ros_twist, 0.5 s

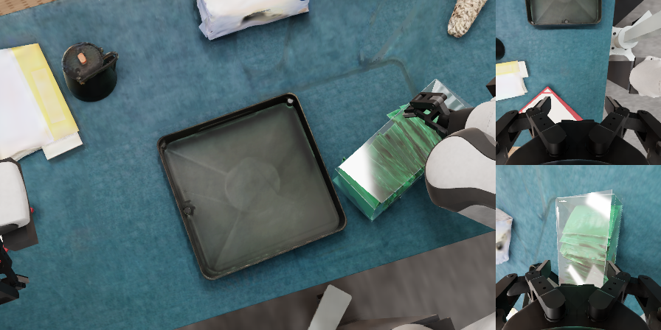R 356 -369 118, 38 19 -90, -81 -40 -43, 85. L 321 257 295, -3 -3 -100, -100 -4 3, 85. Camera 142 1 1005, 27 -8 -96, -29 -96 0

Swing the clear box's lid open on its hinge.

right_twist: {linear: {x: 0.008, y: 0.004, z: 0.009}, angular: {x: -0.01, y: 0.01, z: 0.01}}
right_gripper: {position: 0.085}
left_twist: {linear: {x: 0.000, y: 0.000, z: 0.000}, angular: {x: 0.00, y: 0.00, z: 0.00}}
left_gripper: {position: 0.085}
